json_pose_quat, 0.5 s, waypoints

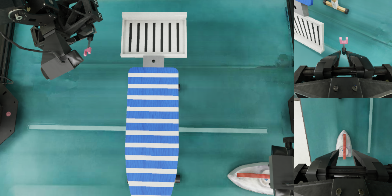R -153 -268 120, 2 35 -94, 100 -5 0, 31. L 157 147 202, 21 -39 -89, -24 87 -44, 12. Camera -164 5 799, 27 1 -96, 0 -100 -1
{"right": {"position": [-0.153, -0.268, 0.120], "rotation": [0.121, -0.715, -0.677, -0.128], "gripper": 0.031}, "left": {"position": [0.157, 0.147, 0.202], "rotation": [0.078, -0.140, 0.963, -0.215], "gripper": 0.012}}

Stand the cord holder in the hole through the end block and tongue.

{"right": {"position": [-0.153, -0.269, 0.120], "rotation": [0.121, -0.715, -0.676, -0.129], "gripper": 0.032}, "left": {"position": [0.121, 0.075, 0.264], "rotation": [-0.166, -0.393, 0.854, -0.298], "gripper": 0.000}}
